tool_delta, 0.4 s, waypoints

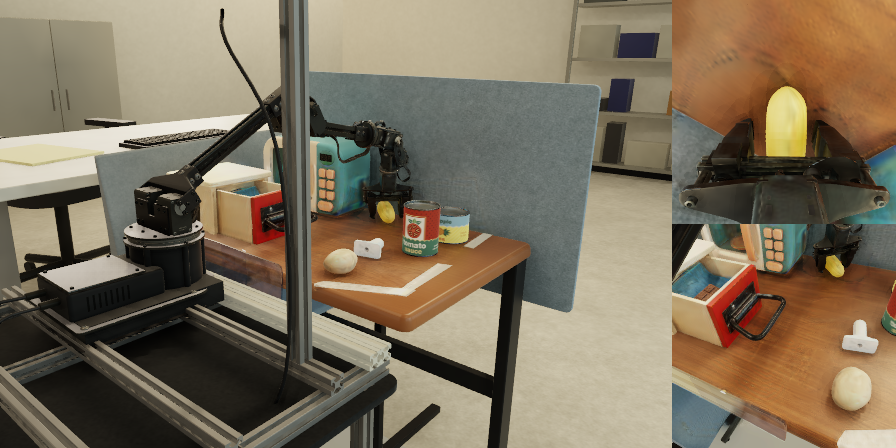R 104 306 1101, -2 98 19, -100 -1 -7, 46. Camera 321, 0 29 96, 100 0 0

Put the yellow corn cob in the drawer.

R496501500502499499480
